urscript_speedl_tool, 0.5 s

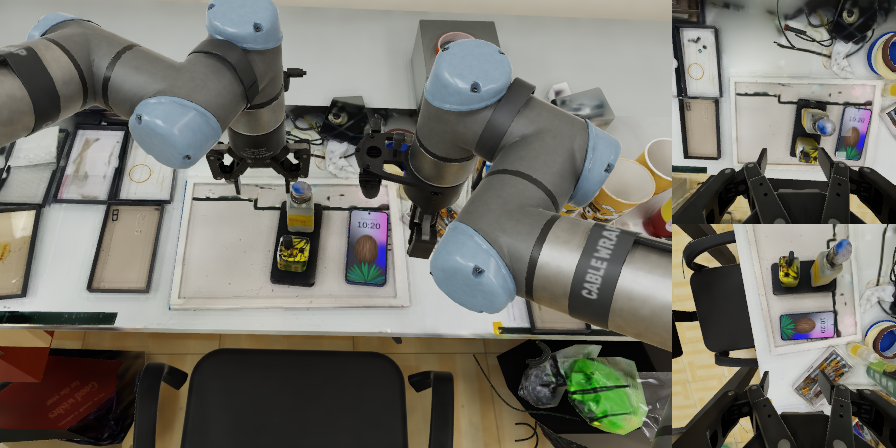R 145 685 384, 0 100 0, 14 0 99, 68. L -80 694 458, -1 100 0, 100 1 5, 70. Camera 856, 4 87 50, 100 -4 0

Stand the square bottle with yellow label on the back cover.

speedl(in_tool([0.000, 0.000, 0.000, 0.00, 0.00, 0.00]), a=5) # right
rq_move(58) # right
speedl(in_tool([-0.029, -0.062, -0.008, 0.00, 0.00, 0.00]), a=5) # left
rq_move(52) # left
